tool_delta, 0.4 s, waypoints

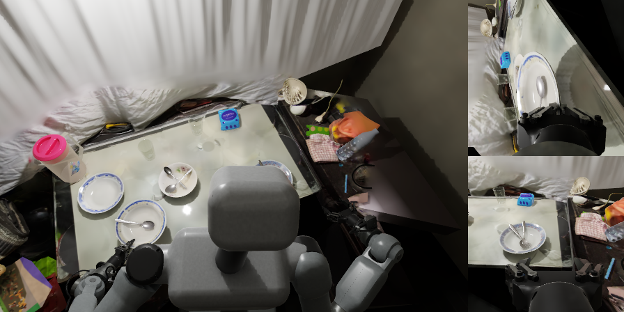R 454 1144 450, -31 58 76, 92 -2 39, 89. L -415 1273 315, 27 57 77, -19 82 -54, 7. Camera 1372, 2 86 51, 100 -3 0

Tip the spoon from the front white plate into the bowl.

L508482519504501500493
